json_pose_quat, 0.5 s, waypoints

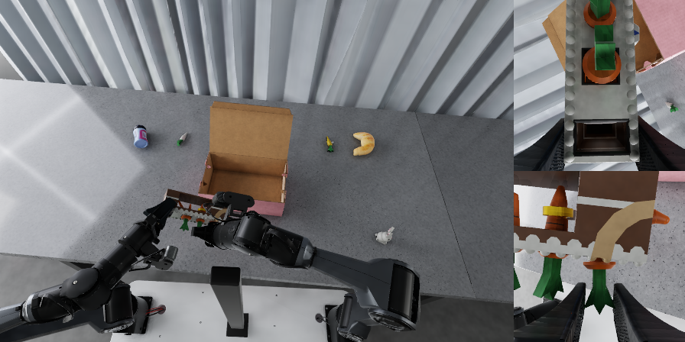R 154 65 168, 31 45 -83, 8 -89 -45, 21. L 198 176 215, 89 -43 -18, 2 42 -91, 46. Camera -100 -31 834, 56 -1 -83, 3 -100 3
{"right": {"position": [0.154, 0.065, 0.168], "rotation": [0.237, -0.958, -0.004, -0.164], "gripper": 0.021}, "left": {"position": [0.198, 0.176, 0.215], "rotation": [0.442, -0.269, 0.718, -0.466], "gripper": 0.046}}

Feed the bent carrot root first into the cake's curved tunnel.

{"right": {"position": [0.166, 0.072, 0.172], "rotation": [0.222, -0.952, 0.171, -0.122], "gripper": 0.000}, "left": {"position": [0.202, 0.180, 0.224], "rotation": [0.456, -0.268, 0.711, -0.464], "gripper": 0.000}}
